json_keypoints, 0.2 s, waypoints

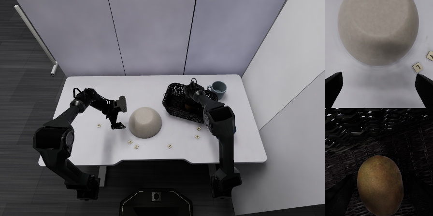R 448 -205 33, 21 -14 -97, -60 -80 -1, 71. L 320 174 107, 9 -41 -91, -98 -20 -1, 100. Camera -142 -29 946, 53 -1 -85, -1 -100 0
{"right": {"points": [422.4, -187.4, 148.5, 475.1, -168.2, 33.0, 420.8, -241.4, 32.0]}, "left": {"points": [309.8, 223.4, 216.0, 261.5, 162.7, 106.5, 379.0, 186.2, 107.2]}}

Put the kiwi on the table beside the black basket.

{"right": {"points": [422.3, -186.7, 146.9, 472.3, -171.0, 31.4, 423.5, -236.8, 30.4]}, "left": {"points": [309.8, 223.4, 215.9, 261.5, 162.8, 106.5, 379.0, 186.3, 107.1]}}
